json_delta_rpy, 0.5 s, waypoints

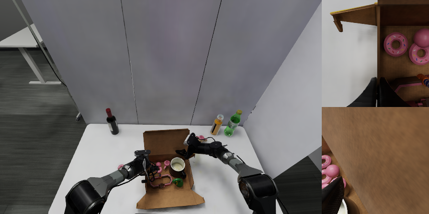R 428 -74 146, 37 73 -57, 88 -47 -4, 67. L 303 123 91, 26 3 -97, 11 -99 0, 3. Camera -46 32 945, 71 2 -71, 3 -100 1

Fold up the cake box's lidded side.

{"right": {"position": {"x": 19.0, "y": 3.2, "z": 1.6}, "rotation": {"roll": 0.9, "pitch": 1.8, "yaw": -1.1}, "grip": 0.67}, "left": {"position": {"x": 0.0, "y": 1.9, "z": 1.0}, "rotation": {"roll": 0.1, "pitch": 0.0, "yaw": 1.3}, "grip": 0.00}}
